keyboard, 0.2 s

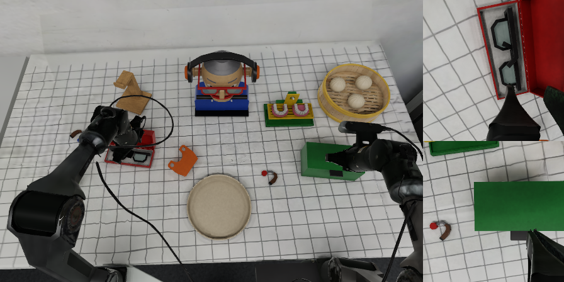R 341 718 282, 3 95 31, 99 0 -11, 0. L -260 770 359, -5 99 13, 38 -10 92, 39. Camera 857, -3 90 44, 100 3 0

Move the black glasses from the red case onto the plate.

L> d2 f3 w1 k3 q6 l2
